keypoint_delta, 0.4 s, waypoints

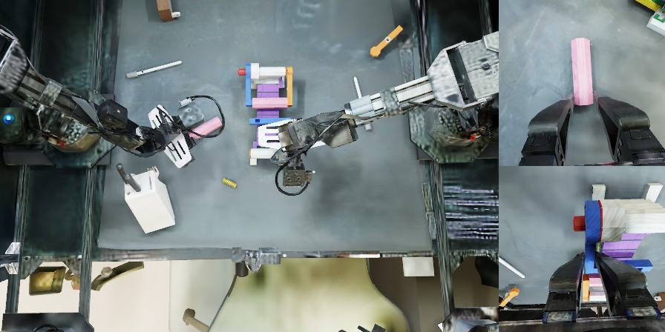R 86 969 263, 0 97 25, -100 0 -1, 12. L -153 1018 267, 44 86 25, 51 -1 -86, 24. Camera 1039, -1 98 18, 100 1 0

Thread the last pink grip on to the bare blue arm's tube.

R500500500488500500512500500 L509467513495500495527500458
